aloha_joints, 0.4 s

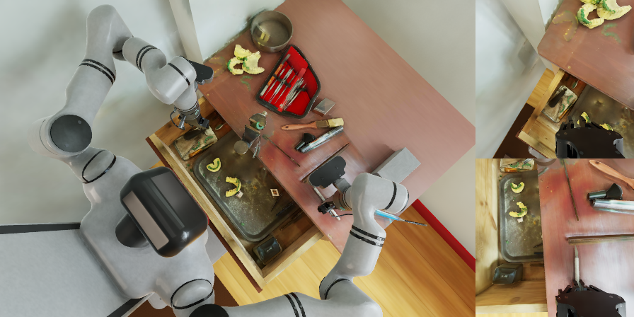R joints 62 80 -108 -63 -111 -103 124, 396 -239 8, 0 1 -100, 100 -6 0, 7. L joints -57 -74 113 117 94 110 -291, 241 195 31, 1 5 -100, 51 -86 -4, 20. Camera 162 -106 842, 13 16 -98, 77 -64 0
[-0.989, -1.285, 1.966, 2.045, 1.633, 1.918, -5.085, 0.32, 1.083, 1.398, -1.883, -1.108, -1.929, -1.806, 2.158, 0.10]

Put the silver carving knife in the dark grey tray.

[-0.989, -1.285, 1.966, 2.045, 1.633, 1.918, -5.085, 0.33, 1.131, 1.355, -1.852, -1.104, -1.896, -1.873, 2.165, 0.00]
